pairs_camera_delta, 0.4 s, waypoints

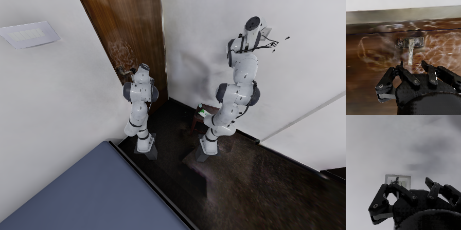R 641 -646 829, 52 -34 79, -84 -38 39, 88. L -479 -487 1116, -80 -46 39, -1 -63 -77, 65. Camera 1114, -2 -62 -79

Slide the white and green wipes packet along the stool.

R: position x=-60 y=+100 z=+199 rotation rx=-21.7 ry=-9.5 rz=-12.9 | L: position x=+0 y=+0 z=+0 grip=+1
